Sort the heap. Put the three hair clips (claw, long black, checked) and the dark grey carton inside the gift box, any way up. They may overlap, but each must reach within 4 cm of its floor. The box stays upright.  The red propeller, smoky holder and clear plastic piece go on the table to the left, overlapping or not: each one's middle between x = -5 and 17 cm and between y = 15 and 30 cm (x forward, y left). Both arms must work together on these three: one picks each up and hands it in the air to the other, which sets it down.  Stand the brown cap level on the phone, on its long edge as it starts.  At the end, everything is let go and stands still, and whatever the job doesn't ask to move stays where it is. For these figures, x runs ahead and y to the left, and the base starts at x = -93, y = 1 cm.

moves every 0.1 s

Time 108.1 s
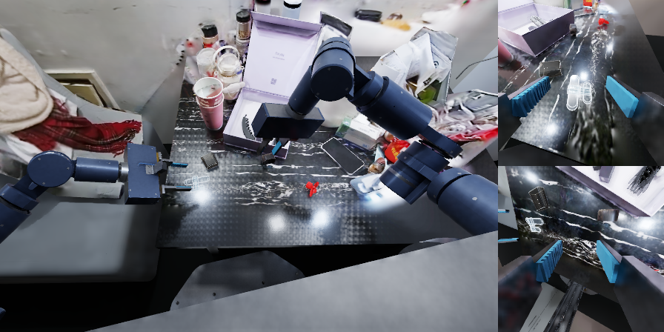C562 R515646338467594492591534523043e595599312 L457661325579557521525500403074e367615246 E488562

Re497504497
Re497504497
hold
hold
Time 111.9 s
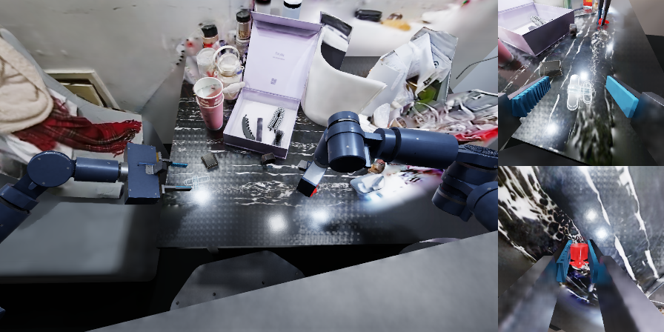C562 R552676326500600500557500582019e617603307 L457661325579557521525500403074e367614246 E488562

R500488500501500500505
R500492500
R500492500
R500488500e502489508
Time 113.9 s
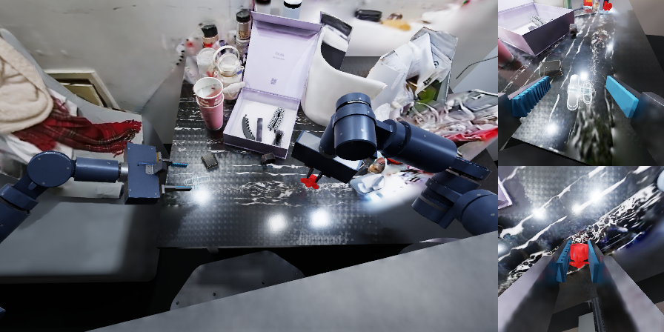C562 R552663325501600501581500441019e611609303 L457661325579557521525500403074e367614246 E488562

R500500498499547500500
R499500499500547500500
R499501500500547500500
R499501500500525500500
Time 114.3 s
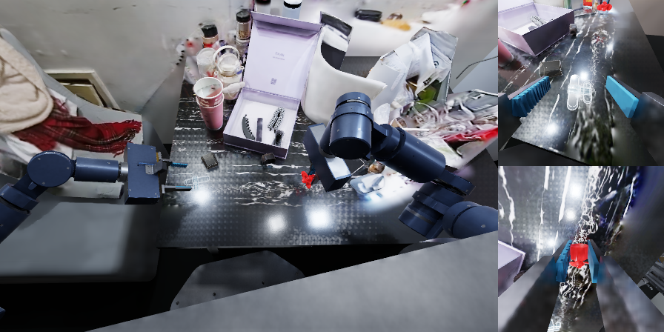C562 R551664325501600500526500403019e606614298 L457661325579557521525500403074e367614246 E488562

R499500499500503500500
hold
hold
R482495507498500506500e495496505
R442482522495499519500e482487517
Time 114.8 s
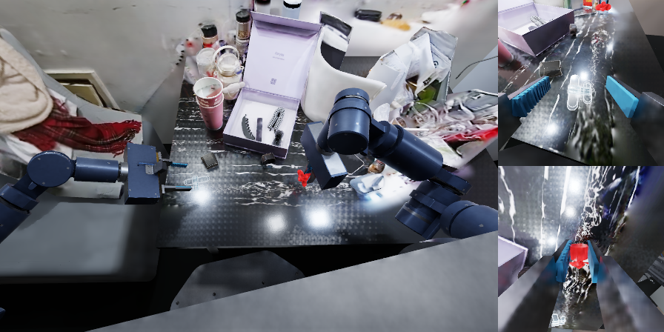C562 R544662328493600497525499403019e604613299 L457661325579557521525500403074e367614246 E488562

R413466532493499528500e473480525
R428465526495500524500e477482520
R469481511498500511500e491492508
R495496502
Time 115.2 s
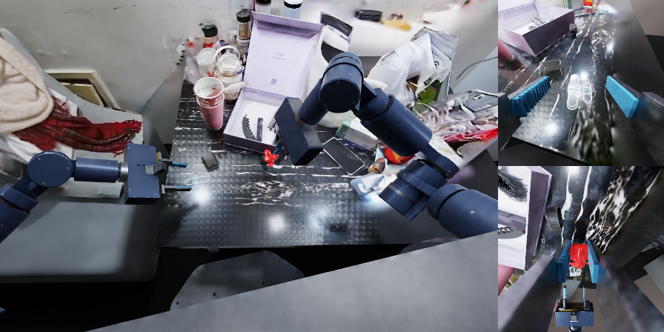C562 R522652336467594491525500403019e597608306 L457661325579557521525500403074e367614246 E488562

hold
hold
hold
L507500502499500500500e505500505
L524500505497500501500e518500514
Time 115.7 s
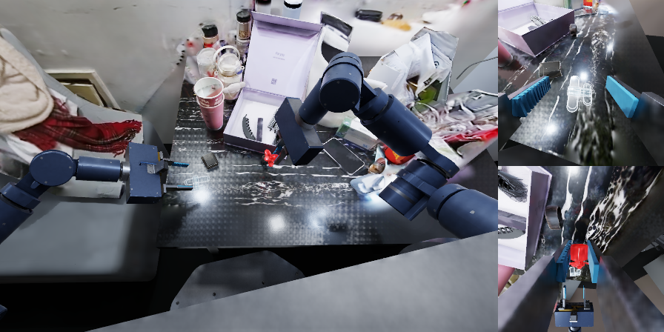C562 R522652336467594491525500403019e597608306 L460661326579558520526499403074e370614248 E488562

L545497508496501502500e533499525
L563491511496502504500e547495533
L575483512497502505500e557489537
L578477511499501506500e560482536
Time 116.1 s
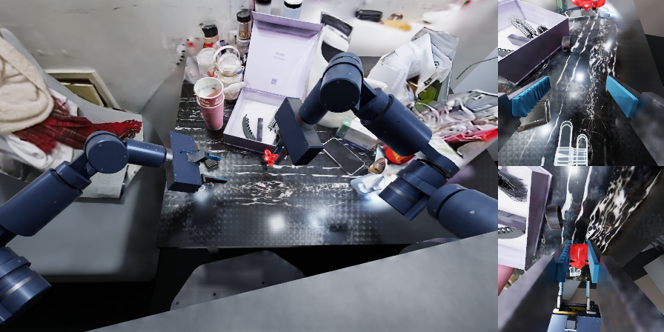C562 R522652336467594491525500403019e597608306 L488657331575564515525494403074e390611261 E488562

L574471509501501507500e559477531
L564469507503501507500e554475525
L550472505504500505500e542478517
L529481503503500503500e525486509
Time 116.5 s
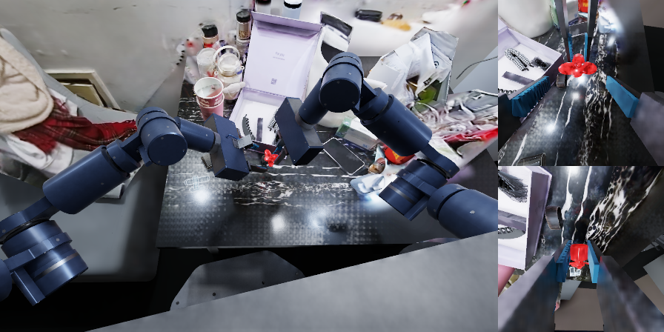C562 R522652336467594491525500403019e597608306 L512645333569570517525499403074e410602271 E488562

L511492501e510494503
L502498501
hold
hold
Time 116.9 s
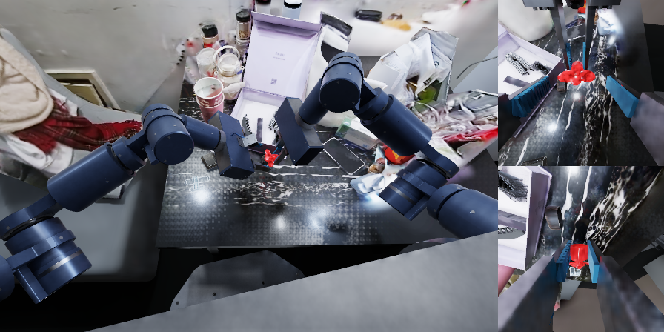C562 R522652336467594491525500403019e597608306 L514644333569570517525500403074e412601272 E488562

hold
L502502501
L504504502
L504504502e512505494
L504503502e512506493
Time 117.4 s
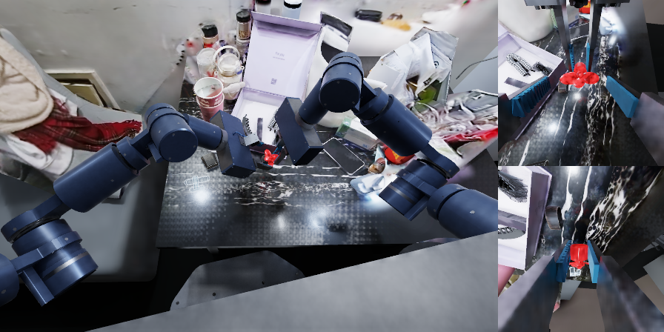C562 R522652336467594491525500403019e597608306 L515645335569570518525500403074e415601271 E488562

L504504500
L503503501
L502502501
L502501501
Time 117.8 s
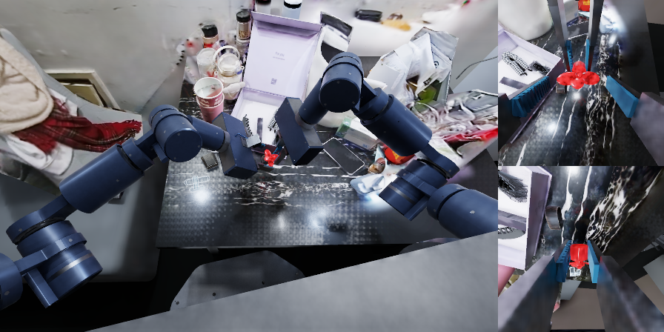C562 R522652336467594491525500403019e597608306 L516647335568571517525500403074e417602270 E488562

L503502500
L503502500e507503496
L502502501e506503496
L502502500
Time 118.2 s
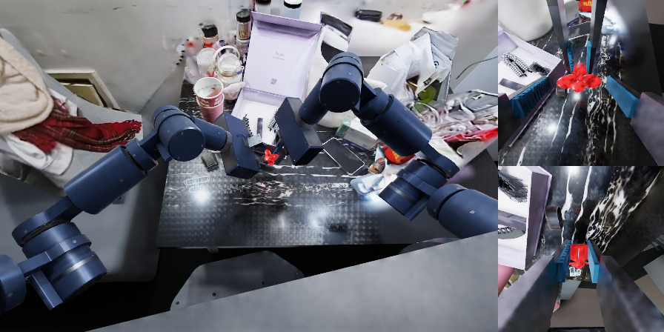C562 R522652336467594491525500403019e597608306 L517648335569571517525500403074e419602270 E488562

L502501500
L502501500
L502502500
L502502500
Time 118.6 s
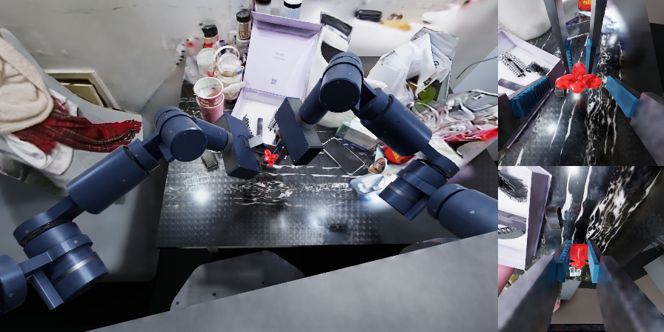C562 R522652336467594491525500403019e597608306 L517649335569571517525500403074e419602270 E488562

hold
L501501501
L502502501
L502502500
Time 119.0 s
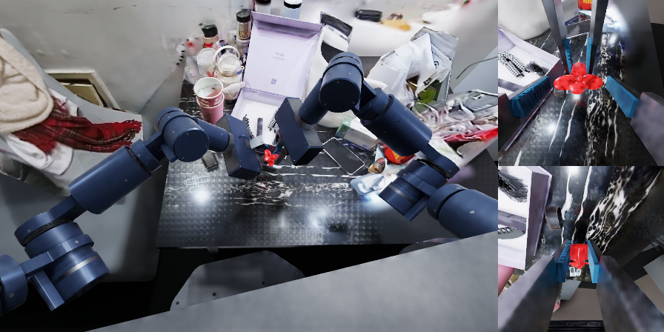C562 R522652336467594491525500403019e597608306 L518649336568571517525500403074e420602270 E488562

L502501500
L501500500500500500495
L500500500500500500495
L500500500500500500490
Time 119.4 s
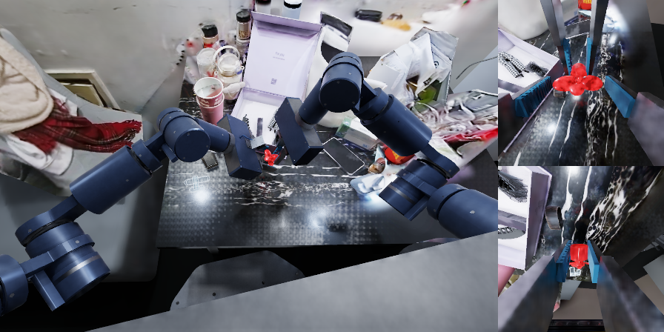C562 R522652336467594491525500403019e597608306 L518650336569571517525499403066e420602270 E488562

L501500500500500500490
L500500500500500500490
L500500500500500500490
L500500500500500500490
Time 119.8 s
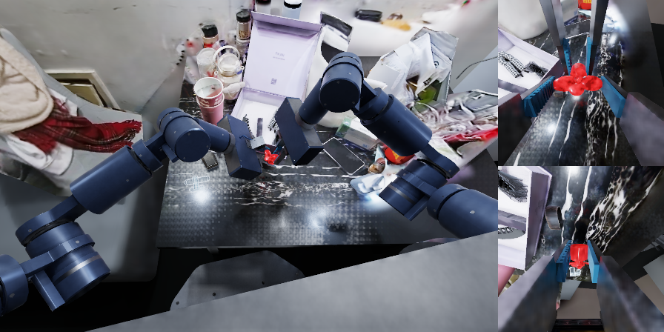C562 R522652336467594491525500403019e597608306 L518650335568571517525499403058e421602270 E488562

L500500500500500500495
L500500500500500500495
L500500500500500500495
L500500500500500500505
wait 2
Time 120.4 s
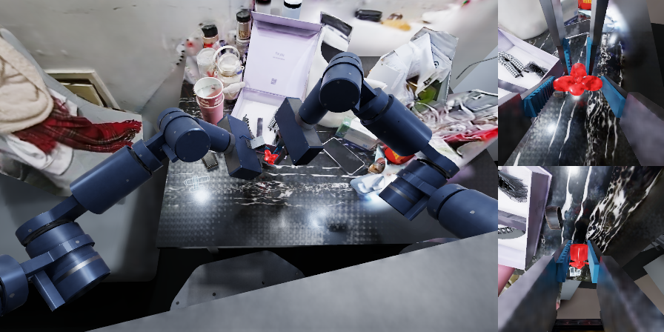C562 R522652336467594491525500403019e597608306 L518650335568571517525499403058e421602270 E488562

R500500500500500500514
R500500500500500500509
hold
hold
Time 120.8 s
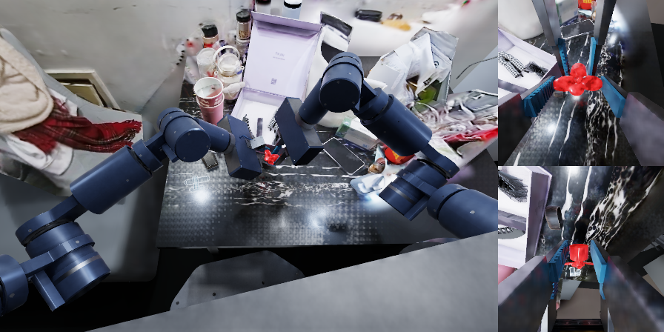C562 R522652336467594491525500403028e597608306 L518650335568571517525499403058e421602270 E488562

hold
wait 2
R504496501
R508492502
R509490502
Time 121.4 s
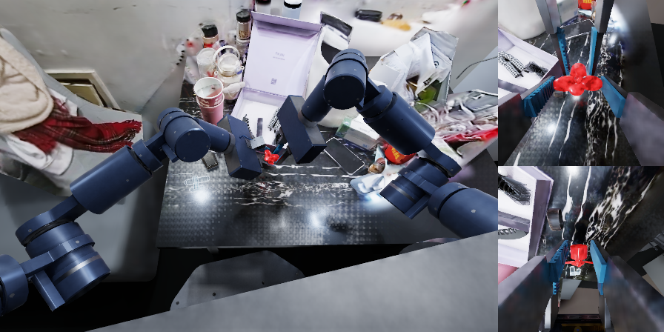C562 R524650336467594491525500403028e598607306 L518650335568571517525499403058e421602270 E488562

R510490502
R510491503500500500528
R509491503500500500528
R505495502500501500510
